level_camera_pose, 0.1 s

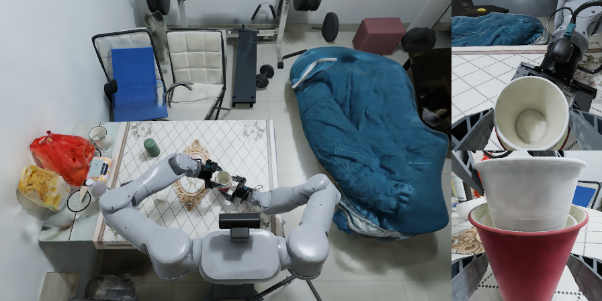R -17 1261 489, -85 22 49, 50 0 87, 76. L -26 1193 491, 75 66 3, 1 3 -100, 69. Camera 1315, -1 88 48, 100 1 0
R496815372415522549550500587076 L493798373575566503501503400069

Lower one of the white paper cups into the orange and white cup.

R496815372415522548550500587070 L493799373575566502501503400063
